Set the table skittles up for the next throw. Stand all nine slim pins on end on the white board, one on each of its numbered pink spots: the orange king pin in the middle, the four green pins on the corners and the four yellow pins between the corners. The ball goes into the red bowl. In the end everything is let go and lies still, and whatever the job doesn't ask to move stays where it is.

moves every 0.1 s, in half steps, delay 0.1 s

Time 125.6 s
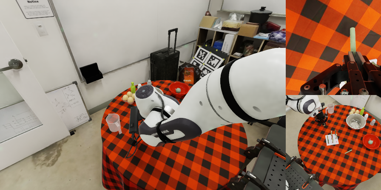C538 R515653367514596525500474597008e573524283

R516490512505464453492
R514490512505464453492
R514488512505464453492
R514488512505464453492
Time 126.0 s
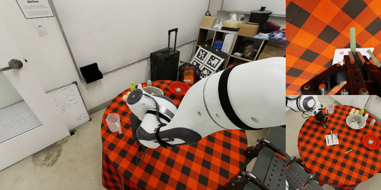C538 R522652367532590529480477595008e572527282

R514488512505464453492
R514486512505464451492
R514486512505464451492
R514488512505464451492
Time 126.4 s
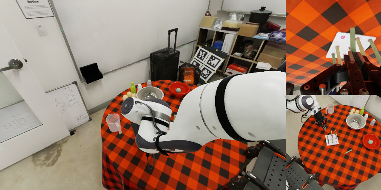C538 R528651368548581534461484591008e570531280

R514492514505462451492
R516496516505462451492
R515504518506468461492
R509510519506476471492
